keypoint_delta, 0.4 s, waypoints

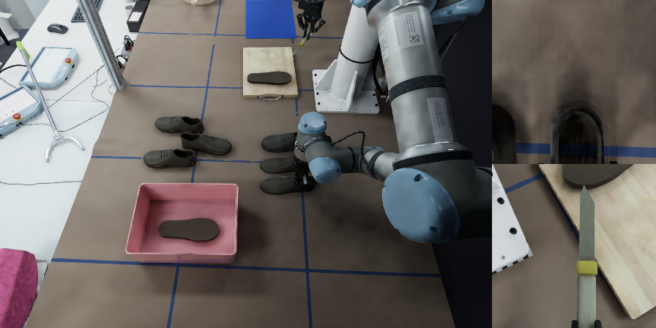R 276 929 1365, -13 97 -22, -87 0 50, 17. L 184 1006 624, 0 100 0, 1 0 -100, 60. Camera 1031, 0 82 57, 100 1 0

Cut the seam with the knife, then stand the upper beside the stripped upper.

R500500500485500508515499491 L500468500499500505500500496
